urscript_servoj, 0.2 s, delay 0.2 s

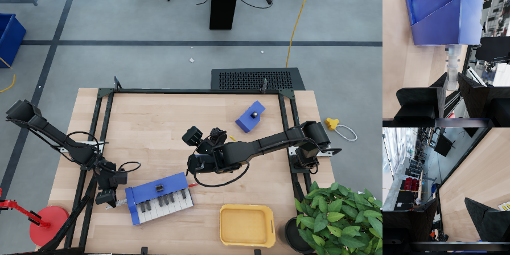R joints 13 110 90 -38 57 121, 43 5 213, 75 47 -46, -16 -54 -82, 54. L joints -30 49 6 -4 30 -61, -186 324 50, -73 -25 -63, -60 -20 77, 20. Camera -293 -2 1013, 42 2 -91, 1 -100 -2
servoj([0.2223, 1.9153, 1.5688, -0.6574, 0.9885, 2.1081]) # right
rq_move(82) # right
servoj([-0.5273, 0.8532, 0.1095, -0.0710, 0.5304, -1.0712]) # left
rq_move(191) # left

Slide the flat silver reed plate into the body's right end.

rq_move(79) # right
servoj([-0.4827, 0.8978, 0.1241, -0.0590, 0.5577, -1.0332]) # left
rq_move(233) # left
